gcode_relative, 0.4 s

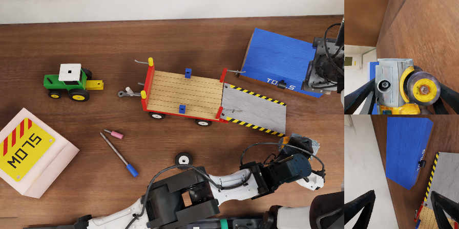R 388 -346 270, 55 -14 -82, -81 17 -57, 80. L 214 -365 72, 51 -74 -44, -46 20 -87, 72. Camera 23 28 898, 36 -2 -93, -4 -100 0

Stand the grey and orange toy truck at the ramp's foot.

T1 G91 G1 X0.0 Y0.0 Z0.0 A0.0 B0.0 C0.0 S79.5
T2 G91 G1 X-1.9 Y-17.6 Z-9.3 A-0.1 B-1.7 C-1.2 S67.6
